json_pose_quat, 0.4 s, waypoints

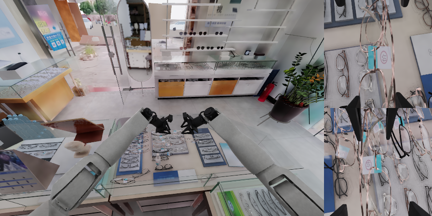R 652 -85 114, 5 71 -70, 100 -7 0, 49. L 654 7 94, -4 -70 -71, -100 7 -1, 28. Base. Camera 153 60 713, 77 -1 -64, 0 -100 1
{"right": {"position": [0.652, -0.085, 0.114], "rotation": [0.262, -0.676, -0.628, -0.281], "gripper": 0.049}, "left": {"position": [0.654, 0.007, 0.094], "rotation": [0.276, 0.630, -0.678, 0.262], "gripper": 0.028}, "base": [0.000, 0.000, 0.000]}

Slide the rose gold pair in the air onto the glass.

{"right": {"position": [0.653, -0.070, 0.097], "gripper": 0.050}, "left": {"rotation": [0.276, 0.630, -0.677, 0.261], "gripper": 0.022}}
